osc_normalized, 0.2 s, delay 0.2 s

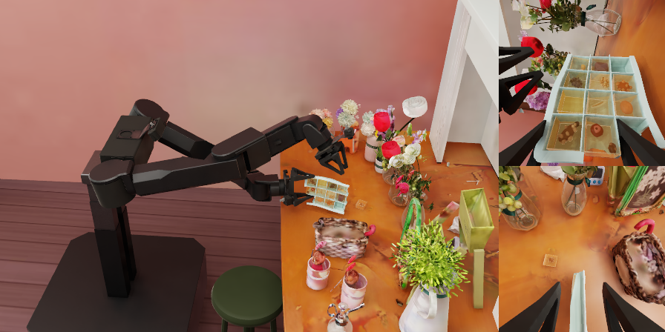R 821 -65 182, 62 -29 -72, -30 -95 12, 43. L 727 -53 97, 99 15 2, 4 -16 -99, 68. Base. Camera 649 -1565 1204, -7 82 -56, 100 8 0

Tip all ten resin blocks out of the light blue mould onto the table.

[0.000, 0.006, -0.028, 0.000, 0.008, 0.001, 0.14, 0.006, -0.005, -0.004, 0.007, -0.004, 0.002, 0.45, 0.000, 0.000, 0.000]
